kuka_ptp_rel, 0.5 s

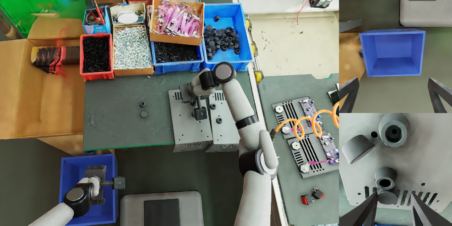R joints -65 21 -37 -58 -58 -81 -63, 593 -123 32, 16 3 -99, -18 98 0, 41. L joints -72 92 -98 -141 -3 38 -49, 274 242 -63, -1 -2 -100, -100 1 1, 89. Torso joints 400. Base. Camera 228 24 907, 32 -6 -94, -5 -100 5

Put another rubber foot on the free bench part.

R: PTP_REL {A1 -0.59, A2 0.65, A3 -1.52, A4 -0.51, A5 -1.29, A6 1.46, A7 2.22}
R: GRIP(13.4)
L: GRIP(89.1)
